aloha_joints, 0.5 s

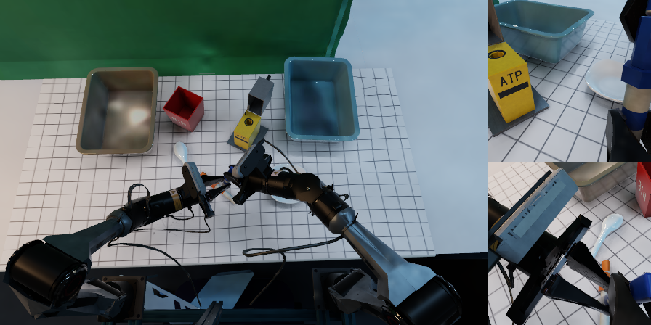R joints 28 82 -52 65 30 -67, 283 -14 197, 36 74 -56, 81 -55 -20, 15. L joints -26 95 -32 52 -51 -24, 275 7 130, 38 -88 -30, -92 -39 0, 16. Camera 73 -32 878, 33 -2 -94, -3 -100 1
[-0.448, 1.652, -0.556, 0.909, -0.890, -0.415, 0.16, 0.491, 1.428, -0.901, 1.136, 0.519, -1.178, 0.15]

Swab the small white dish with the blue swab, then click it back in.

[-0.453, 1.651, -0.565, 0.909, -0.915, -0.421, 0.00, 0.494, 1.447, -0.903, 1.108, 0.528, -1.167, 0.00]
